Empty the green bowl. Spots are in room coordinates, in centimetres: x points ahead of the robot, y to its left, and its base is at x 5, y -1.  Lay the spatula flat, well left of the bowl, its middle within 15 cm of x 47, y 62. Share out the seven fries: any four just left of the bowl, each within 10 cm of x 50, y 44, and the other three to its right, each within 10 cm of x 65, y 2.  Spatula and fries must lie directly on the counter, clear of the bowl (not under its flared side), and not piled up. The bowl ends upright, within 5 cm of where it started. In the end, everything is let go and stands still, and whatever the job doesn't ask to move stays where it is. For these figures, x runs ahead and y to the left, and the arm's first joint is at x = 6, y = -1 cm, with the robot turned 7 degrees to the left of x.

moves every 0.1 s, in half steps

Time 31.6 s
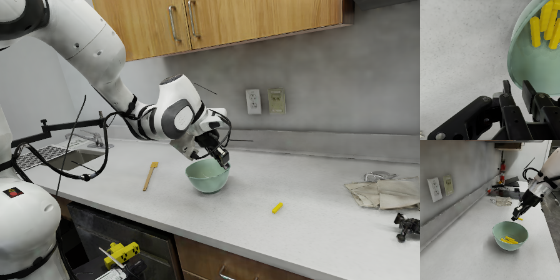C518 R495585452531590530450489586019e413464363

R436484525519514493500
R440484533517514493500
R448486531515514496500
R446490531512512497500
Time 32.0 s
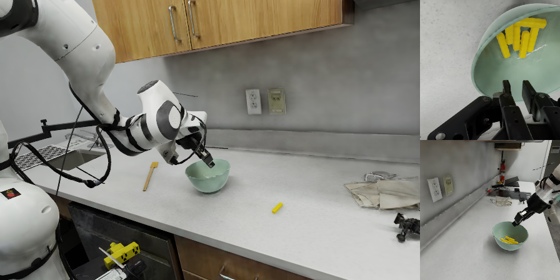C518 R484584457535587535453484587019e410463360

R446492531508512498500
R466492522506508498500
R489490511504506499500
R511492501501506498500
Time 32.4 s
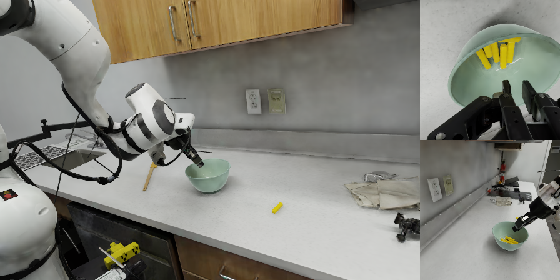C518 R475584461535586537456480587019e409463360

R520492497
R520492497
R518492499
R515492502
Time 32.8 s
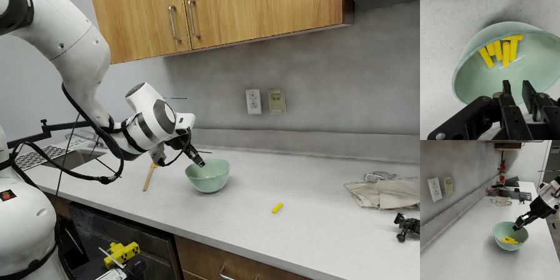C518 R476583460536585537457480588020e409463359

R511494503
R507496504
R505500505
R505502503
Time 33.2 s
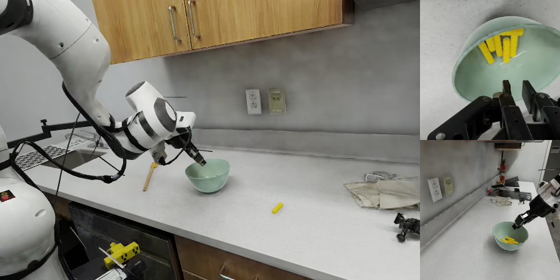C518 R477582461537585537457480588020e409463359

R502502501
R502504501
R501504502
R501504502
R499504502
R499504502
R499504502
R501504502
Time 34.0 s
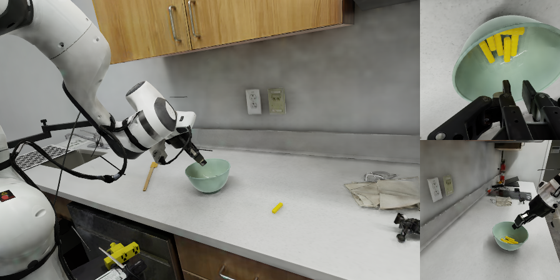C518 R477582461538585537458481588020e409463359

hold
hold
hold
hold
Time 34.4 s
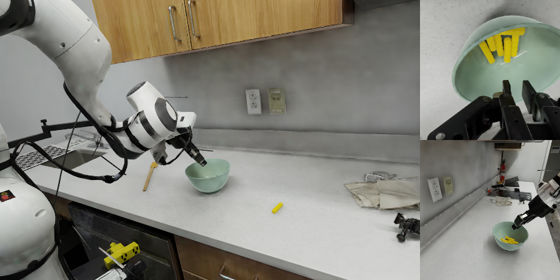C518 R478583461537585536458481589020e409463360

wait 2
R509526512
R521552523
R535582536501498502500
R546604548
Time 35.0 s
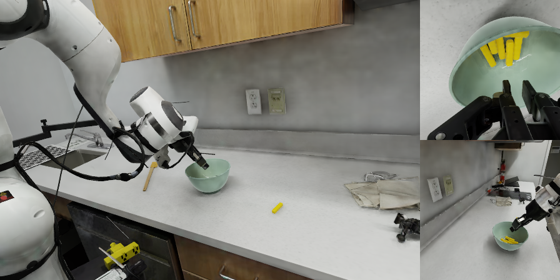C518 R480588463538585536457482588020e414465365

R547604550503498505500
R544596548503498505500
R533576545505498505500
R524556541
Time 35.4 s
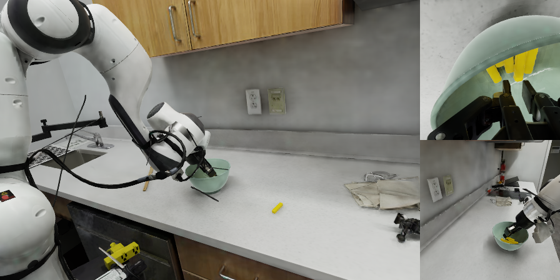C518 R485601467537586536457482588020e424471377

R515538533
R509526527
R505514517
R500510508
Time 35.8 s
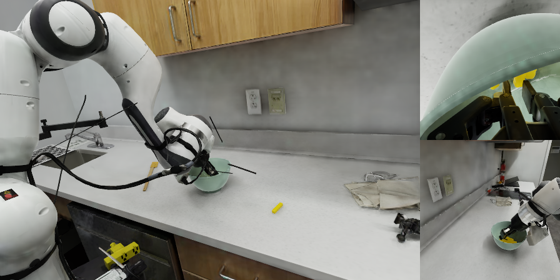C518 R488605471537585537457480588020e427475383

R497510503
R494510500
R494510500
R493510498
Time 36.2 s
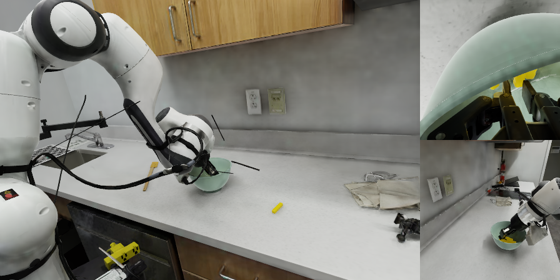C518 R488605471537585538457480588020e427475383

R493510498
R494510500
R494510500
R494510500
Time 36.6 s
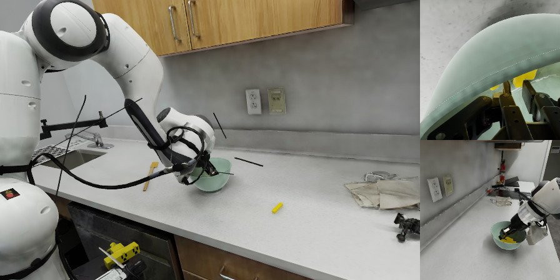C518 R488605471536585538456479588020e427476384

R494508500
R494508500
R494508500
R494508500498500501481
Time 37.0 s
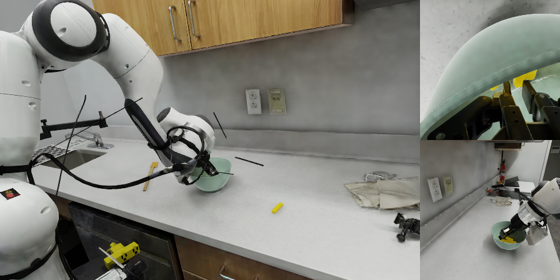C518 R488605471536585538456479588019e427476384

R494508500498500501481
R493510498498500501483
R497508495498502501493
R497508495
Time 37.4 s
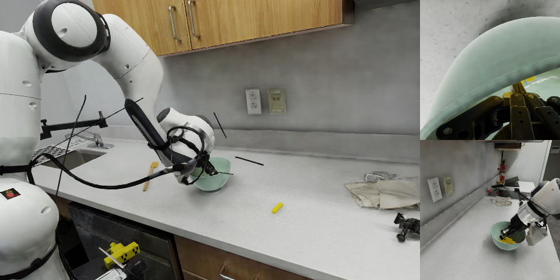C518 R488605472536585539456479587001e427476384

R498506494
R498506494
R498506494
R498506494
R498506494
R498506494
R498506494
R498506494
R498506494
R498506494
R498506494
R498506494
R498506494
R498506494
R498506494
R498506494
R498506494
R498506494
R498506494
R498506494498502501519
R498506494498502501519
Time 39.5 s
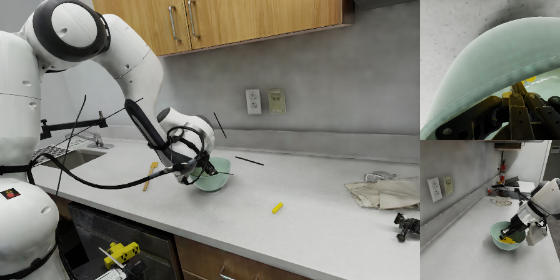C518 R488605472536585539456479587007e427476384

R498508494498502501517
R501510489496502501507
R504510484
R504510484
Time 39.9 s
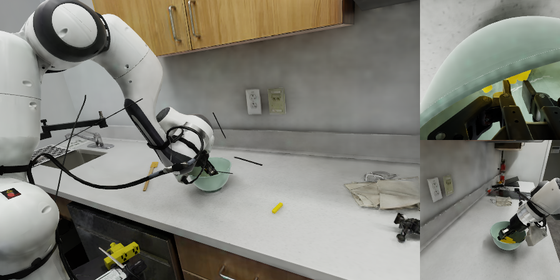C518 R487605473536585539456478587019e427476384

R502510485
R502510485
R502510483
R502510483
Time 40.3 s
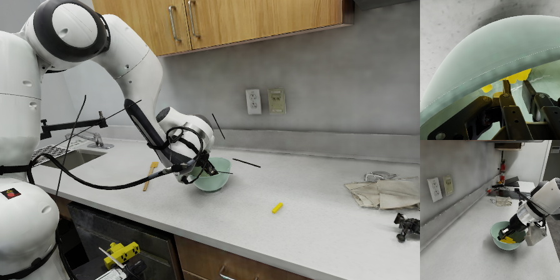C518 R487605473536585539456478587019e427476384

R502510483
R490484472
R479460462
R462416442
R444372422
